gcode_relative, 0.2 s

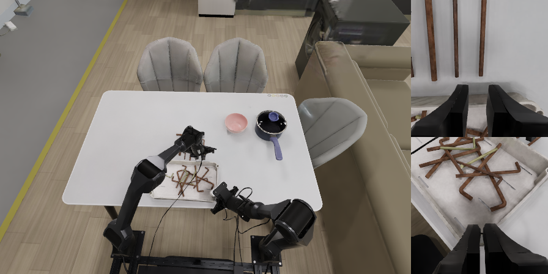R 203 -80 54, 48 50 -72, 72 -69 0, 2. L 404 4 50, 8 -12 -99, -3 -99 12, 19. Camera -140 -42 1045, 56 2 -83, 4 -100 0

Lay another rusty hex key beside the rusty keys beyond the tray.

T1 G91 G1 X0.0 Y0.0 Z0.0 A0.0 B0.0 C0.0 S2.5
T2 G91 G1 X-24.1 Y15.7 Z9.2 A1.0 B-1.1 C-2.0 S19.5
